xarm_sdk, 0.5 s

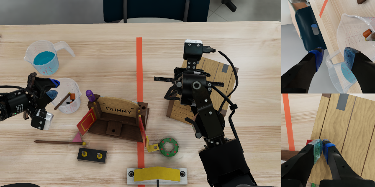R 379 -121 162, 57 -7 -82, -10 -99 1, 0. L 362 231 133, 59 -64 -50, -35 35 -87, 31. Camera 1 2 865, 43 0 -90, 0 -100 0
right.set_servo_cartesian([379.0, -120.8, 162.3, 179.3, -35.1, -5.4])
right.set_gripper_position(0)
left.set_servo_cartesian([361.9, 231.0, 133.0, -119.8, -0.8, -136.8])
left.set_gripper_position(288)

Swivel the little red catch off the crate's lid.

right.set_servo_cartesian([373.6, -129.3, 182.6, 180.2, -35.4, -5.5])
left.set_servo_cartesian([361.9, 231.0, 133.1, -119.8, -0.8, -136.7])
left.set_gripper_position(296)
